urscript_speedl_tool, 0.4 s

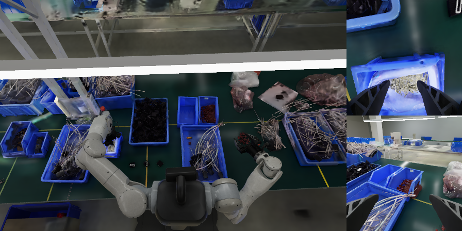R 415 1046 534, -41 28 87, 90 -1 43, 82. L -438 1214 595, 0 100 0, -14 0 -99, 45. Camera 1321, -1 83 56, 100 1 0

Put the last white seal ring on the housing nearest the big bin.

speedl(in_tool([0.000, 0.000, 0.000, 0.00, 0.00, 0.00]), a=5) # right
rq_move(0) # right
speedl(in_tool([-0.043, -0.017, 0.045, 0.02, 0.01, 0.03]), a=5) # left
rq_move(116) # left
